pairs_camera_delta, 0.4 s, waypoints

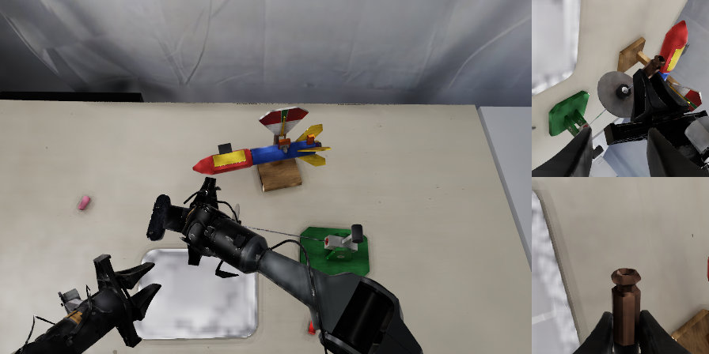R -133 85 829, -19 4 98, 19 -98 8, 17. L -206 178 716, 50 -36 79, -21 -93 -29, 34. Camera 926, 4 -48 -88

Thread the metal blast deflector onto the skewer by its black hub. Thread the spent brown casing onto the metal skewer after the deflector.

R: position x=+11 y=+3 z=+3 rotation rx=+0.2 ry=+0.1 rz=-0.5 grip=-17 | L: position x=-1 y=+0 z=+0 rotation rx=-0.1 ry=+0.1 rz=-0.1 grip=-1
